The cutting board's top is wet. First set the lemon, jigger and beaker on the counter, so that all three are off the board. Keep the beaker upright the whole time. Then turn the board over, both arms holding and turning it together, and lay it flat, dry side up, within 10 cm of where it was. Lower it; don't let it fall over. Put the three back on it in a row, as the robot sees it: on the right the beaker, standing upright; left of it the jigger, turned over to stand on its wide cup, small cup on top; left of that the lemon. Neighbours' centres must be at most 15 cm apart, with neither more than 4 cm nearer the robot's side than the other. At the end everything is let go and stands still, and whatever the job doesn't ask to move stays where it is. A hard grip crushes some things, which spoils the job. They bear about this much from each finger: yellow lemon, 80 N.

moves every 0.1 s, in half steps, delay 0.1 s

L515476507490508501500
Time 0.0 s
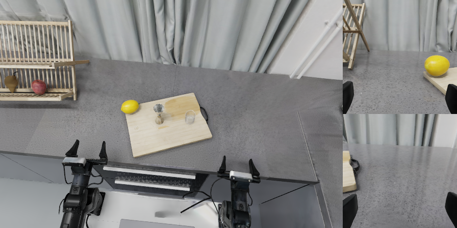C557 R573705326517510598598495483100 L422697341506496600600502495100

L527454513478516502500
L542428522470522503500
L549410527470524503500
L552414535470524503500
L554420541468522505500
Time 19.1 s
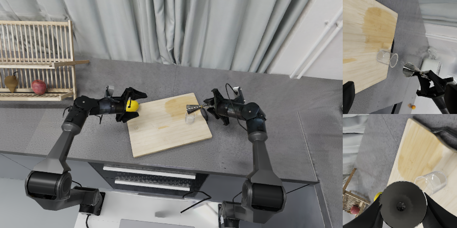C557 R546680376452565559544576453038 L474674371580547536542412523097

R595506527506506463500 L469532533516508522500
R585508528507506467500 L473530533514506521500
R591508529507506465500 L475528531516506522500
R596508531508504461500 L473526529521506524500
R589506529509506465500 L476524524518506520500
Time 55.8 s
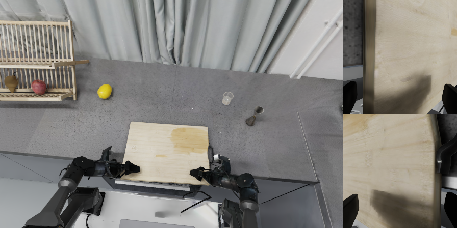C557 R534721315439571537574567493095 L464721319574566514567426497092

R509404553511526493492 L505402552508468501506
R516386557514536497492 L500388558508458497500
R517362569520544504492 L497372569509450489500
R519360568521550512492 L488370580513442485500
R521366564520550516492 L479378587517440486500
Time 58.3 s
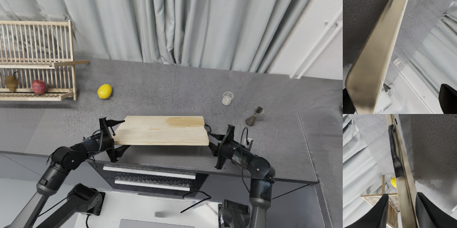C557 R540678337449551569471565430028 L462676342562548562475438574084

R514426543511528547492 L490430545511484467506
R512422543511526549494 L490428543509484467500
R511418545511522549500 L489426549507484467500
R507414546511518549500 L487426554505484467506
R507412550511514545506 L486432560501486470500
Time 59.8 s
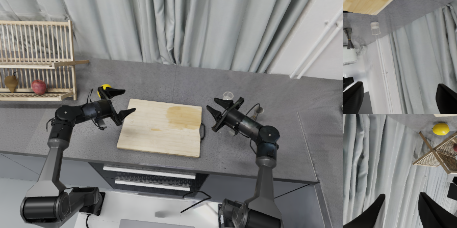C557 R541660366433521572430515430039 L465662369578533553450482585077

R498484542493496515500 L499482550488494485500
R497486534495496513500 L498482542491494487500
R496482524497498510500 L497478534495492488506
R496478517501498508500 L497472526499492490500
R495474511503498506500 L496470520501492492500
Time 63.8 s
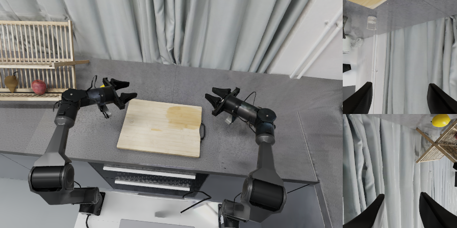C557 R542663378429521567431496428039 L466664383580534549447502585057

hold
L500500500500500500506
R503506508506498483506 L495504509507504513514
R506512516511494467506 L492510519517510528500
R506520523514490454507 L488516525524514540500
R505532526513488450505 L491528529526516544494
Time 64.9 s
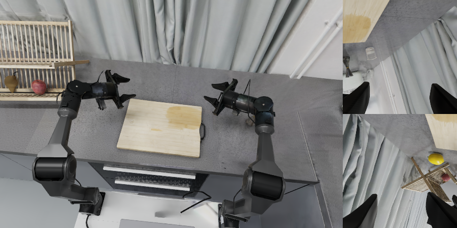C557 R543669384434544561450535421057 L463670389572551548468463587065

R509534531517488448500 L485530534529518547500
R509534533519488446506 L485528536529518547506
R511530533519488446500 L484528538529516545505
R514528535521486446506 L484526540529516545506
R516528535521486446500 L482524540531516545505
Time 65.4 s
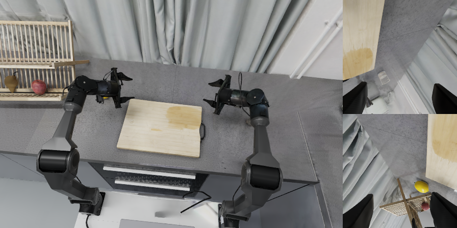C557 R543676388443559557475554419066 L462677394563562546494445583071

R516526535523486445506 L482522540531516545506
R516522537523486445500 L480520540531516547505
R516520537525486445506 L478518540531516547507
R518516538525486445500 L478516540531516549505
R518514538525486445506 L478514542533518549506
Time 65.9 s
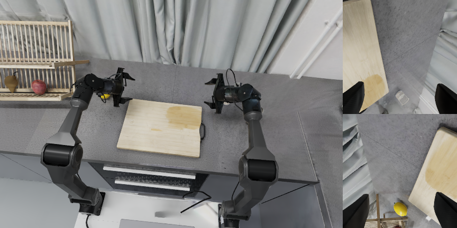C557 R544682392454570555504563423075 L461683399552571548521435573077

R518512540525484445500 L476512543533518549505
R518508540526484443506 L476508543533520549506
R520506540526482443500 L476506545531520551505
R520502540526482443505 L476504545531520551506
R520500542526482443500 L474502545531520551505
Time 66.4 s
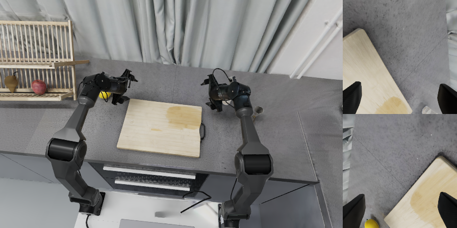C557 R544689396468578554534562430084 L460689403540577549549437560083

R520498542526482441500 L474500545531522551505
R518494542526480441500 L474498545531522553500
R518492542524478441500 L474496545529522553500
R518488542524478441500 L472494545527522554500
R520488542522478441500 L472490545527522554500
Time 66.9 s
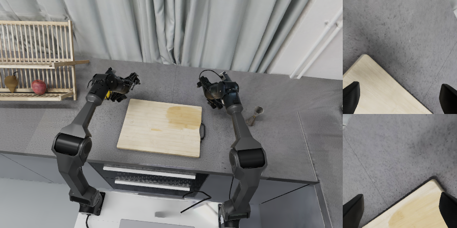C557 R544694401484583553562551440085 L459695408527582550574449544086

R520488540522478439500 L472490543526524556500
R518490536516478442500 L474492539522524554500
R513490531513478444500 L475494535517524553500
R507494527511478449500 L479498530513522549500
R503496528509478453500 L483500530511522547500
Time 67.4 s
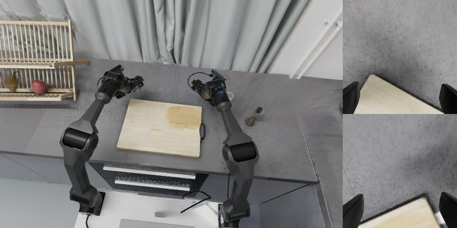C557 R543701404500586550581529449085 L459700412514586549590469529086

R501500528510480457500 L487502529510522543500
R503498528510482461500 L487498529510520539500
R507490527511484465500 L483492528511516533500
R509484527513486469500 L481486526513512529500
R511478525515486472500 L478482524515510527500
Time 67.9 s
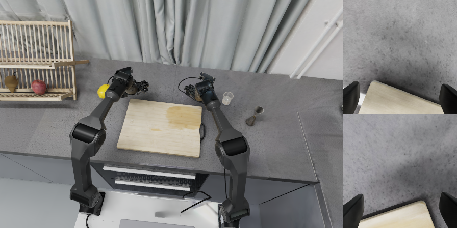C557 R540709405508589545589514456085 L461708414506590544597484519086

R512474523516488474500 L478478524515508525500
R514472523518488476500 L478476524514508523500
R514472523518488476500 L478474524516508522500
R512472523516488476500 L478474522516508522500
R512474523516490476500 L476472522516508522500
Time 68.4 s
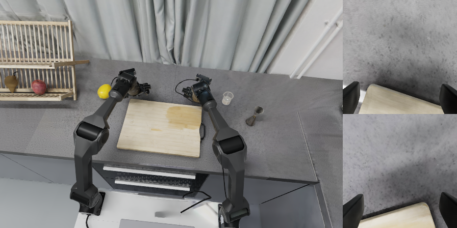C557 R539712405511589543591509459085 L462712414503591542598489516086

R514470523518490478500 L476468522516506520500
R516460522518492480500 L474462523518506518500
R520456522520492482500 L474458523518504516500
R520454522520492482500 L474458521518504516500
R518456522520492482500 L474458521518504516500
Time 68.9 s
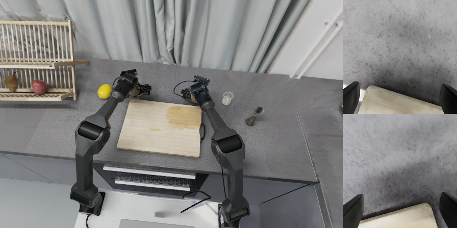C557 R538714405512590542592507460085 L462712415502591542599491514086

R518456522520492484500 L476464519516504515500
R518458520517494484500 L479468514513502513500
R516466515513496487500 L485474512511502509500
R513478509509498491500 L491482509509500505500
R509486507506498495500 L497490506
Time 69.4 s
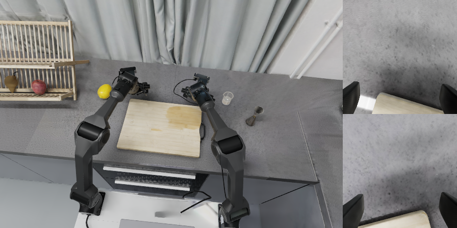C557 R540709408516586549593504463085 L459709417497588547599497512086

R504494504 L500496504
R504500502
R504502502
R504502500
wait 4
R498530496492502501500 L502528496490498499500
R493560493484502504500 L505556489482498498500
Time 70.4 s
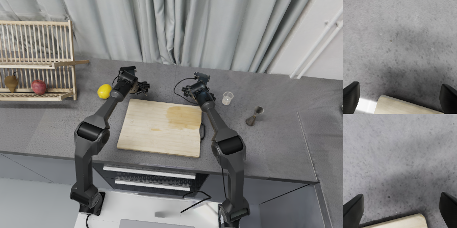C557 R540708408516585550593503464085 L459708417497588548599497511086

R493582493480502502500 L503582490476500500500
R493596491476500500500 L501606488472500505500
R490574485482500500500 L500588480478500504500
R484548478488500499500 L503562472482500504500
R477526470492502501500 L510538463486500503500
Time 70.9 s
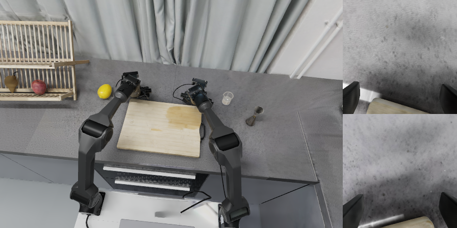C557 R540722406517590540593498464085 L460721416495592539599500512086

R469514467492502503500 L516526458488500501500
R464516459490502505500 L523526447488498501500
R461526452486500505500 L526528439486498501500
R474530438482500506500 L521536426482498502500
R481534428479500506500 L520540416478498502500
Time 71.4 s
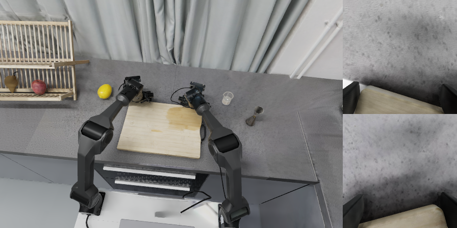C557 R537723401517591538593498463086 L463721410495592538599501513086

R482536417477498506500 L519542406474498503500
R481536411475498507500 L518544398472498503500
R483536407473498507500 L517546392470498503500
R482538405471496507500 L517548388468498503500
R484540403471496507500 L517548386468498503500
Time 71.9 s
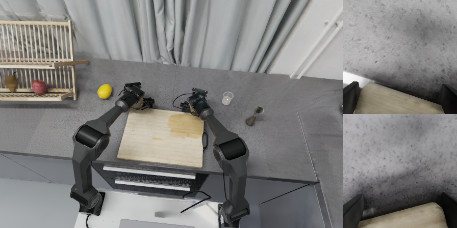C557 R539723389514594531593499463086 L464721398494594534599501514087

R484540401469496507500 L516550382466496503500
R484540403469496507500 L516550382466496503500
R484538405469496507500 L516550384466496503500
R485536409470496505500 L515546392468496503500
R484532417472498505500 L516544398468498503500
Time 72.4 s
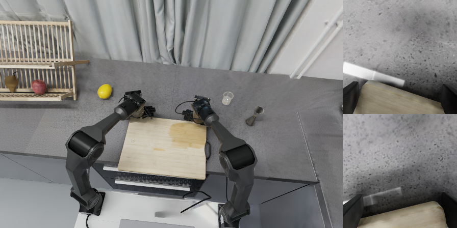C557 R540723377510597524594498466087 L466721384494596528599501516087

R485530433477498506500 L512544414472498503500
R487528447480498506500 L507542429474498503500
R500522464482500506500 L493536450476498502500
R512516479484500504500 L481530468478498502500
R518504496488498503500 L474518484484500500500
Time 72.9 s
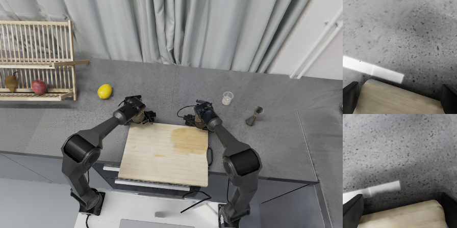C557 R541723371508598520595499468087 L467721378496597525599500517088

R525492510494500503500 L470504499488500499500
R525454510507498505500 L466468503500502496500
R525424506517498508500 L464434506511502493500
R512444497513498507500 L476450496508502495500
R501478494 L487484491
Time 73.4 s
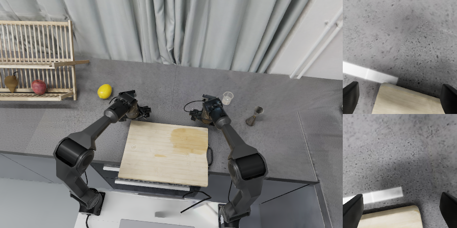C557 R547711375506595531595504470087 L462710381503594533599492515088

R493508493494502505500 L493516489490500503500
R491520495490502503500 L493528491488500503500
R491520495490502503500 L493528491488500503500
R491520495490502503500 L495526490488500503500
R493518495492502503500 L495524490490500503500
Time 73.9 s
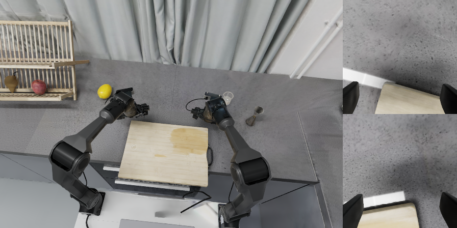C557 R547711374505595531595505470087 L461709381503594533599492514088

R493514495494502503500 L497520492492500503500
R496508496 L498512496
R498504498 L498506498
hold
hold
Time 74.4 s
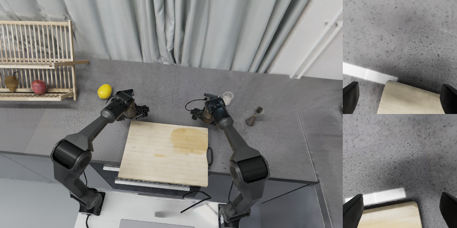C557 R546712374504596528595505470087 L461711380502596529599493515088

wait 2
R501512472494498505500 L493512473494502497500
R503526445489496509500 L486524445487504493500
R502526443489496511500 L489520447489504493500
R502512438497496510505 L492500442497506488505
R499500430501494512505 L494488436503506486505
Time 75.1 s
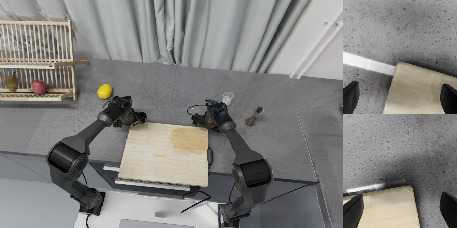C557 R547716365499597522595508470088 L458716370504598521599493513088

R498494424503494514500 L493484428504508483500
R496498420503492514500 L495488426504508483505
R494502418503492514500 L496492424504510483505
R492506416501492514500 L496496422502510484500
R490508417501492514507 L500500420502510484506
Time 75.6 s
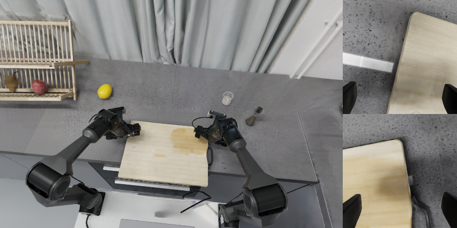C557 R546713347490596525595517474091 L454714353514597521598484507093

R487512415501492514507 L502504419502510484506
R488516417499492514500 L504506419500510484500
R486520417499492514500 L506510421500510484500
R484522417499490514500 L506512421502512484500
R484524417497490512500 L507516425503510486500
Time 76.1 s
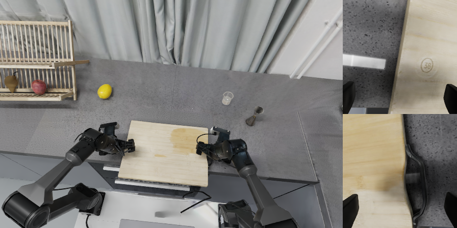C557 R545713330480594528595526480097 L452715335525594522597475500096

R478526420504490516500 L521514426504508476500
R472528420508492519500 L535510424505506465500
R474526440506494518500 L535506446505502467500
R459524452498496524500 L540508456495500468500
R448518459495498529500 L543510464487498469500
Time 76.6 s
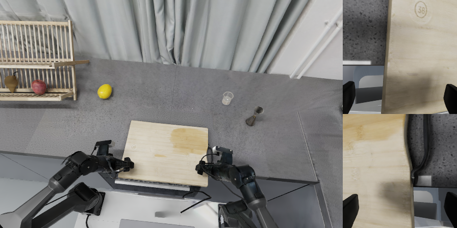C557 R542715314469589534592537487097 L454716320542588524591459492096

R444520459491498529500 L543512466483498470500
R453516471490500525500 L538508476487500475500
R469522493495498529500 L530510499493502473500
R479526512499496534500 L526512518499504468500
R483520516501494526500 L522506518499504474500
